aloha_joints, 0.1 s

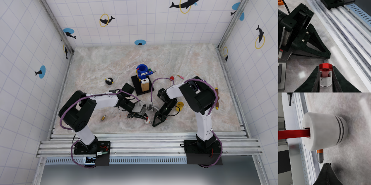R joints 35 118 56 -50 -58 -34, 127 -47 13, -64 59 -49, 46 -22 -86, 0. L joints -39 97 46 -19 58 67, 155 6 73, -38 -77 -51, -90 43 2, 15. Camera -174 2 945, 49 4 -87, 0 -100 -4
[-0.672, 1.696, 0.796, -0.339, 1.008, 1.163, 0.16, 0.617, 2.060, 0.974, -0.874, -1.013, -0.595, 0.00]

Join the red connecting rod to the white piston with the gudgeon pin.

[-0.672, 1.696, 0.796, -0.339, 1.008, 1.163, 0.09, 0.591, 1.982, 0.884, -0.746, -1.066, -0.523, 0.00]
